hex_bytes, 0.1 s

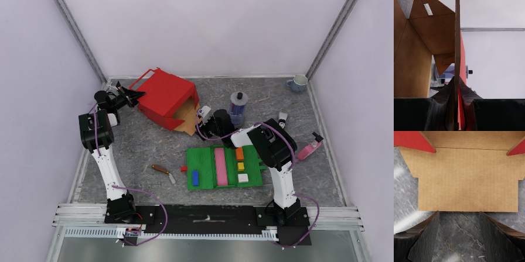R -20 947 558, -72 43 54, 60 0 80, 55. L -293 848 701, 75 0 66, -1 -100 0, 2. Camera 970, -3 87 50, 100 4 0

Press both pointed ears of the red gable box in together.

7FE8027FD8008008005C48117F27FF805815806FFF
